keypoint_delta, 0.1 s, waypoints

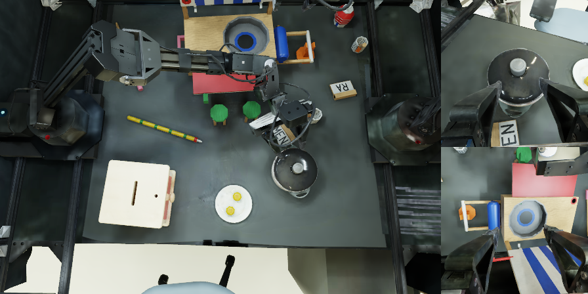R 143 535 428, -19 95 -24, -97 -23 -12, 59. L 170 716 155, 36 51 -78, -91 -1 -42, 49. Camera 818, -1 97 22, 100 1 0

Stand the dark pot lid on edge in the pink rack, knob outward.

R500499499503502503494500502 L501494497499497497506496502
